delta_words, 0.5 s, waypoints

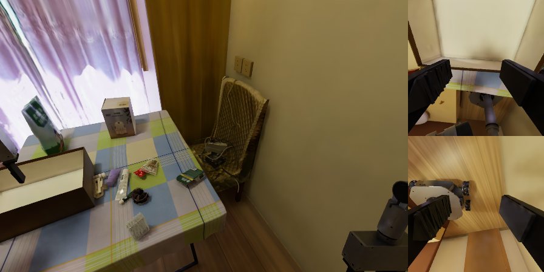R 444 611 148, -2 95 -30, 100 2 1, 72. L -576 413 324, -1 100 -1, 84 1 54, 72. Base. Head 0 37. Camera 610, 0 60 80, 100 -1 0

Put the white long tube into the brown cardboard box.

R right 1 tipaway 0 L right 0 tipaway 0 B525501472
